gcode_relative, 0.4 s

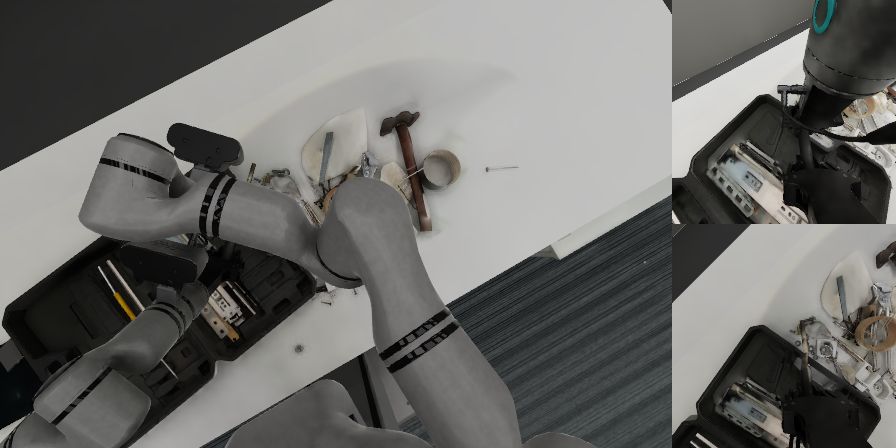R 376 -52 102, -3 3 -100, -70 -71 0, 24. L 332 -11 99, 31 -29 -90, -69 -72 0, 26. Camera 246 -192 706, 6 -5 -100, -49 -87 1

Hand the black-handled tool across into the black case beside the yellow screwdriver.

T1 G91 G1 X4.4 Y-4.4 Z6.5 A0.5 B0.0 C0.1 S43.1
T2 G91 G1 X-0.6 Y1.2 Z-0.9 A0.2 B0.1 C0.0 S0.0
